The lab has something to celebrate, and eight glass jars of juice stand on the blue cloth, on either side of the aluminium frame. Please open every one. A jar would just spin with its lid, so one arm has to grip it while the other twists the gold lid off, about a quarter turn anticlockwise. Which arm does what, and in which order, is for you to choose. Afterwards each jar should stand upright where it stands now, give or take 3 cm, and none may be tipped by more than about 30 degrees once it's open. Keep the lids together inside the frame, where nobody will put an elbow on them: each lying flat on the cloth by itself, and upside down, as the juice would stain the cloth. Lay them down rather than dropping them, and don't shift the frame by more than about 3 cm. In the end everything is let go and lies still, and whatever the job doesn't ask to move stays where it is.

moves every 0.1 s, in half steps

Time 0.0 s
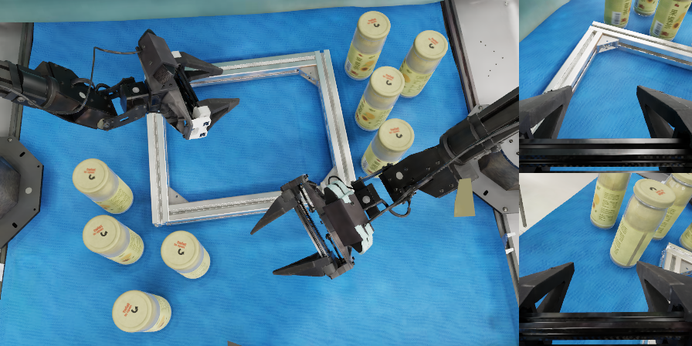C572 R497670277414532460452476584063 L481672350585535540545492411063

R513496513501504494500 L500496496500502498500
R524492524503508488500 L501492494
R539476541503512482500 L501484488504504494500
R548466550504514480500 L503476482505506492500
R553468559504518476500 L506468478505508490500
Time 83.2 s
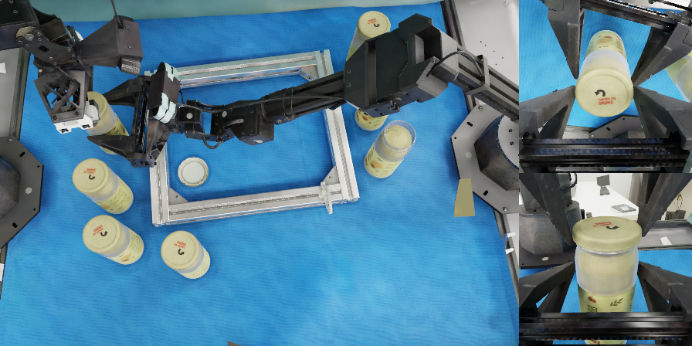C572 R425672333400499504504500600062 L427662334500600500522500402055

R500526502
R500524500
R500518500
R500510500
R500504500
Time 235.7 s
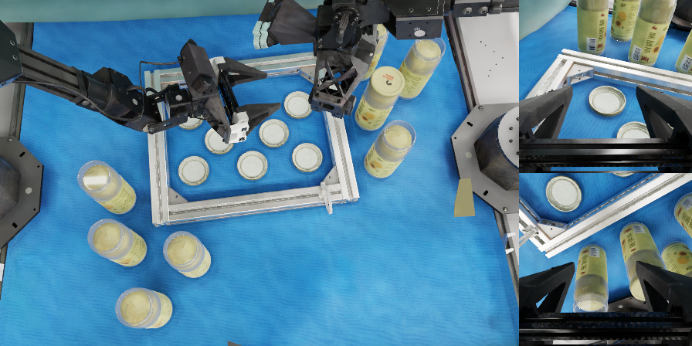C572 R528656337512599500539496592062 L501676349593519532534490407062

R552490522502520500500 L594480480509516485500
R539496517502514500500 L572478480507512487500
R537500517500514502500 L572476478509512487500
R539504515500514504500 L580474479509514485500
R541504519500516504500 L584474477509516485500
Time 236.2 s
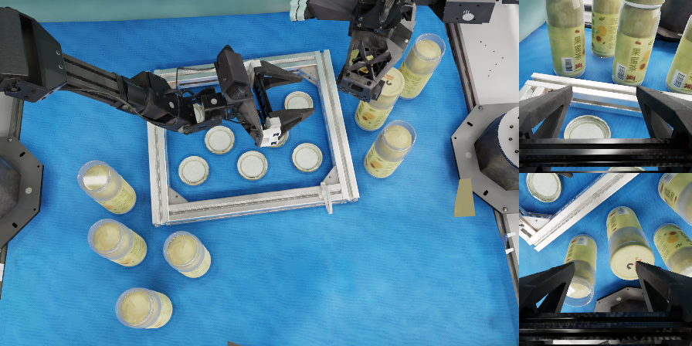C572 R537653341507600500548497588062 L515677348596512526527492404062

R535506517500514504500 L576474476511516485500
R527508512500512504500 L564472479511514487500
R521510510498510504500 L552470478509512487500
R517512507498506502500 L546466482507510489500
R513514507 L536466483505506490500
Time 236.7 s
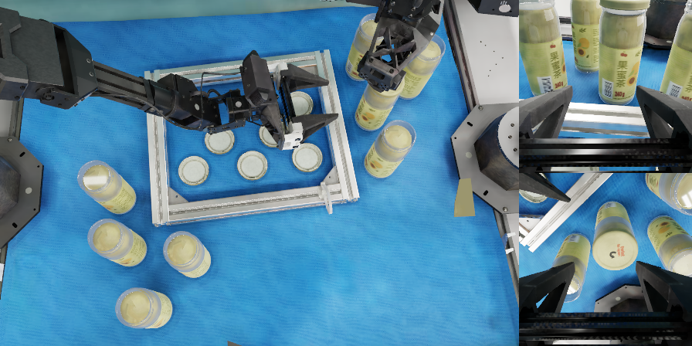C572 R544652344500600500555500583062 L526678346598506519519496402062

R510514505498502498500 L532466483505506490500
R508512505 L530468482505506490500
R508512505498504498500 L529466484507506491500
R510514505 L530466482507506493500
R509512507 L530466482507508493500
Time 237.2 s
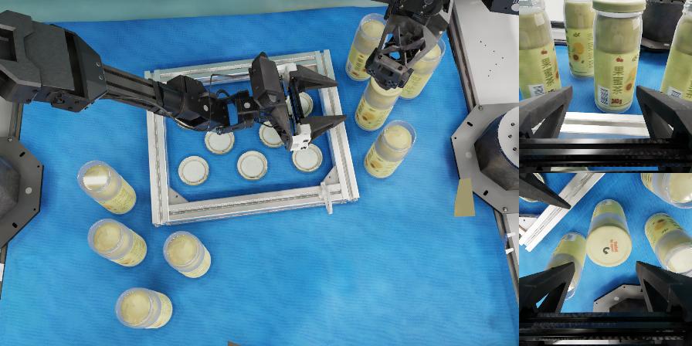C572 R546652345498600500557501582062 L530679346598504517517498401062

R508514505498502496500 L528464482505508490500
R504514504 L521466486505504492500
R500514502 L515464487505504492500
R498514500 L513464487503502492500
R498514500 L513464487503502492500
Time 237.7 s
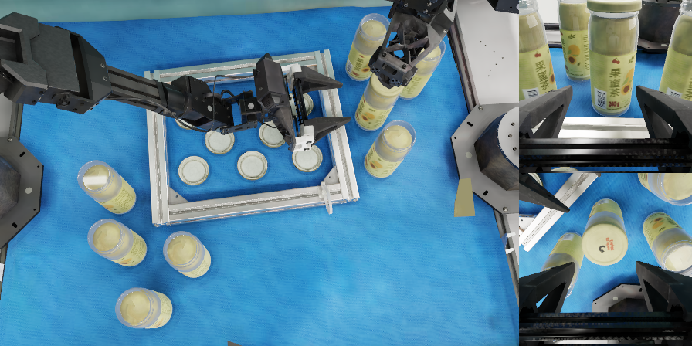C572 R547652345498600501557501582062 L532679345599503515516498401062

R498514502 L513464487502502494500
R498514500 L511466489502504494500
R498508502 L507474491
R498504500 L504474498
L502478502
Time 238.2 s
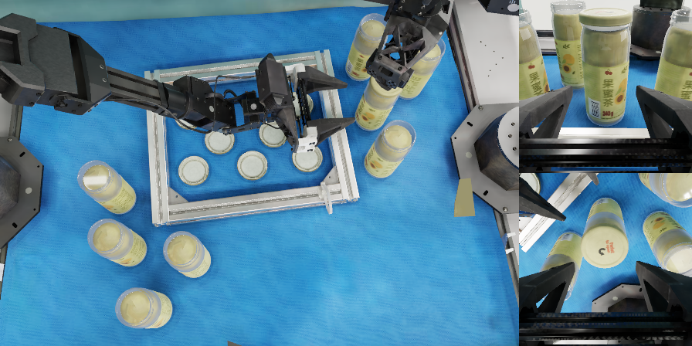C572 R547654345500600500557500582062 L533676344599501514514499401062

L502488498
L502492500
hold
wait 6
R500516500 L514502501
R498532498498500500500 L528504504500502500500
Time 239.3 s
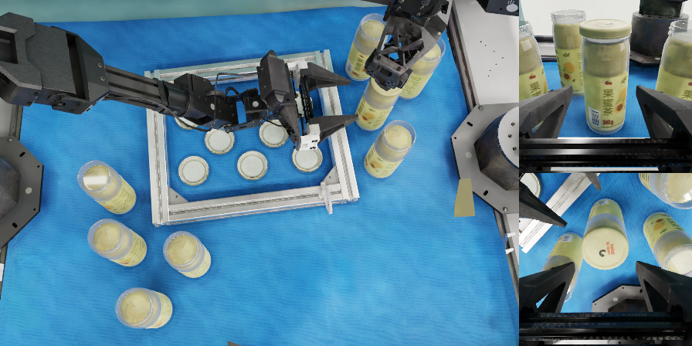C572 R546655345500600500557500582062 L535673344599499514514499401062

R502548498 L542508502
R506552497 L548522502500504504500
R508546497 L548526502500504504500
R508542497 L546528502500506504500
R508526499 L538528501500504504500
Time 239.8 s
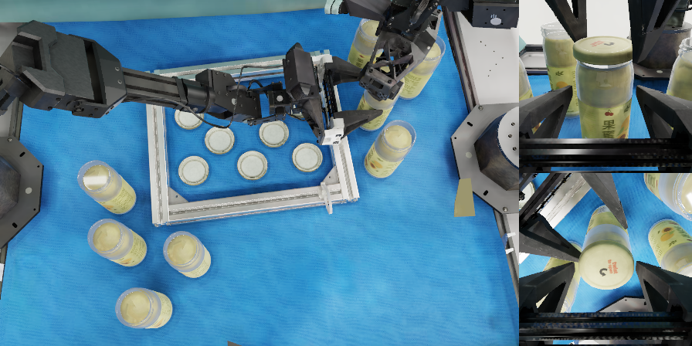C572 R546663345500600499558501582062 L545672345599498511511499401062

R508514499 L532524503
R508508497 L520524498
R508508499 L508524497
R508506497 L502524496
R506506499 L500524496
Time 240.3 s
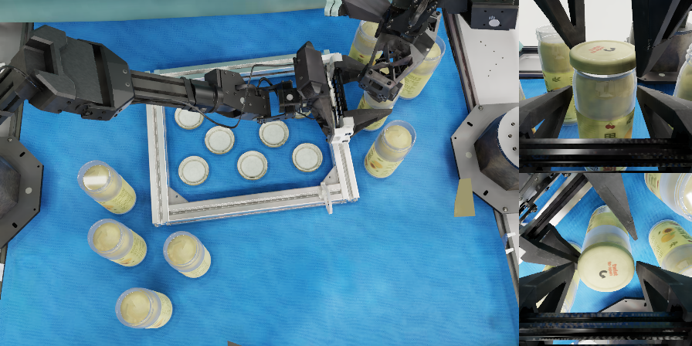C572 R546664345500600499558501582062 L548672346599498510510500401062

R506504499 L500524498
R504504498 L500524496
R504502498 L500518498
L500510498
L500504500
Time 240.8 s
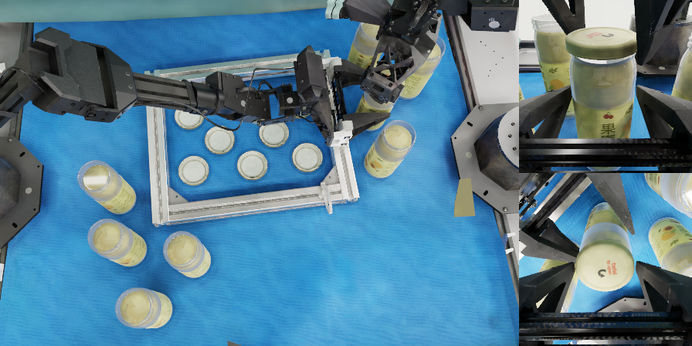C572 R547664345501600499557501582062 L548675345599500510510499401062

hold
R500498502502500502478 L500502502500502500478
R500496502502500502478 L500502502498500500478
R500496502502498502486 L500500502500500500487
R500496502502496502487 L500500502500500500486
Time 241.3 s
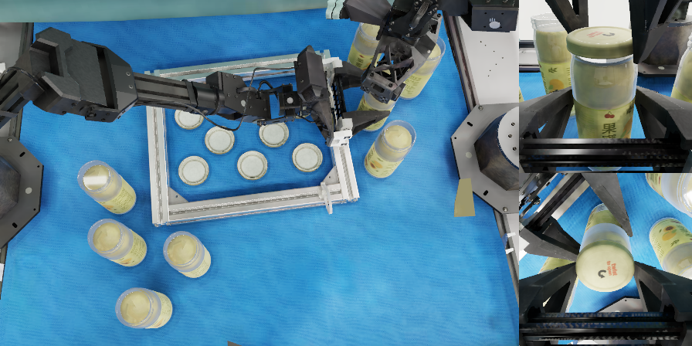C572 R547664345500600498557501582054 L548675345600500510510499400054

R500496502502482502487 L498502502500500500486
R500496502502468502490
R500496502502450502490
R500496502502438502490
R500496500502422502490
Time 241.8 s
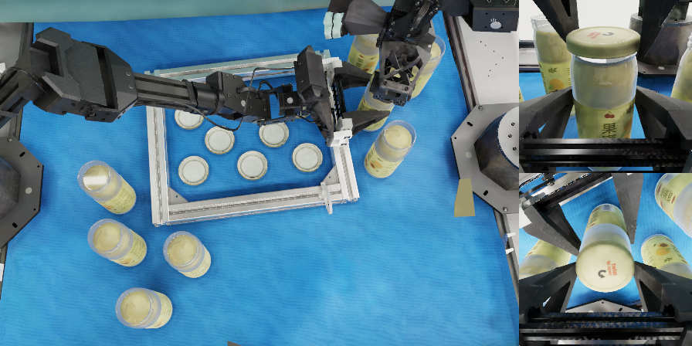C572 R547664345500600499525501597054 L548675345600499510510499400054

R498496502502412502490
R500496502500398502490
R500496500500390502490
R500496500500384502490
R500496500500382502490
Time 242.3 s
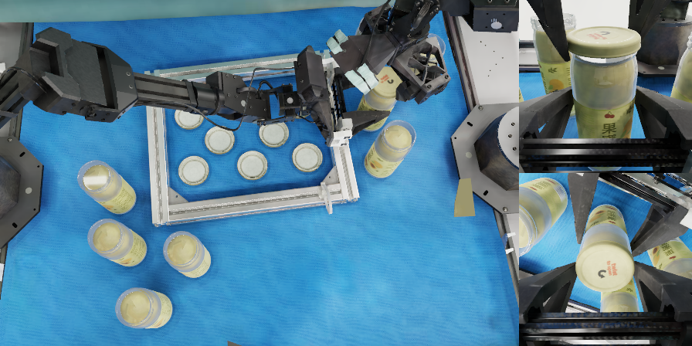C572 R547664345499600499441500581054 L548675345600499510510499400054

R500496500500384502490
R500496500500388502490
R500486500500432500490
R500476500500476500490
R500476502
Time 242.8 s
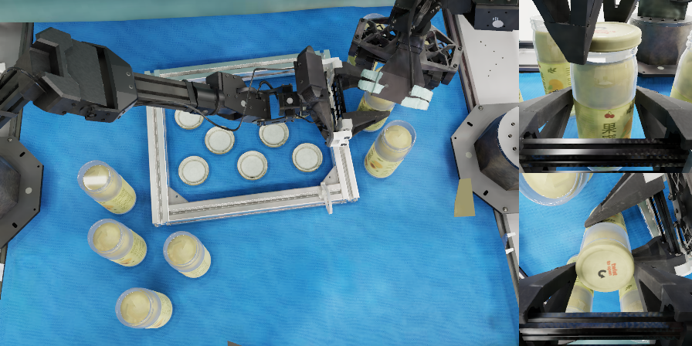C572 R548663345499600499406500534054 L548675345600499510510499400054

R498476502
R496476502
R496472502
R496470502
R494472501
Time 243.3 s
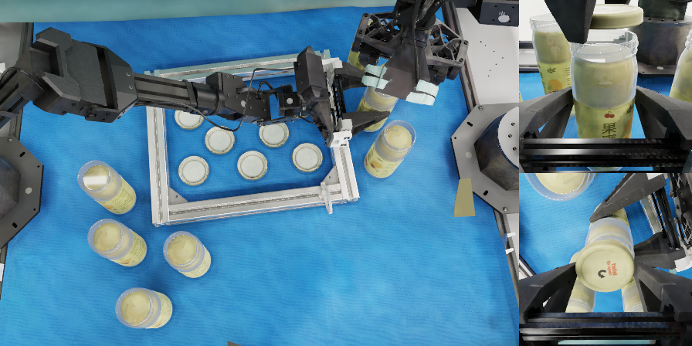C572 R549660345501600499406501534054 L548675345600499509509499400054

R494474503
R492480503
R492486503
R492488503
R492488503
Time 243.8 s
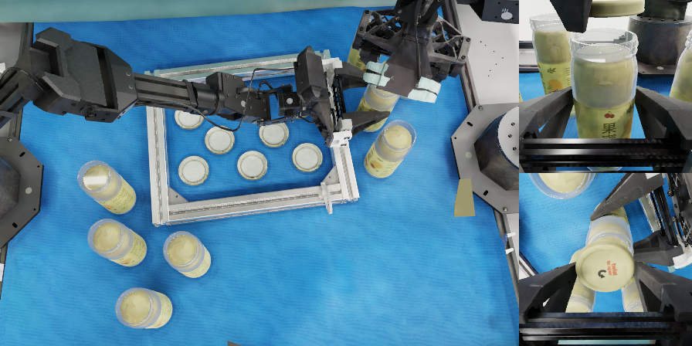C572 R549658345501600499406501534054 L548675345600499509509499400054

R492488503
R496490502
R496494502
hold
hold
